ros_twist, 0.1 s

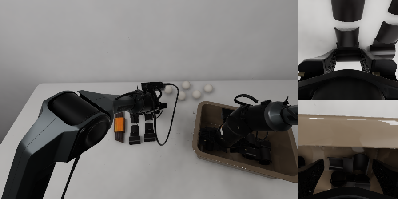R 286 -199 30, 17 -3 -98, 26 96 1, 94. L 465 46 17, 53 4 -84, -7 100 0, 42. Camera 17 31 586, 66 1 -75, 0 -100 -2

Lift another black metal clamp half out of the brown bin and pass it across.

right_twist: {linear: {x: 0.001, y: 0.002, z: -0.013}, angular: {x: 0.00, y: 0.00, z: 0.00}}
right_gripper: {position: 0.093}
left_twist: {linear: {x: 0.003, y: -0.001, z: -0.003}, angular: {x: 0.00, y: 0.00, z: 0.00}}
left_gripper: {position: 0.039}
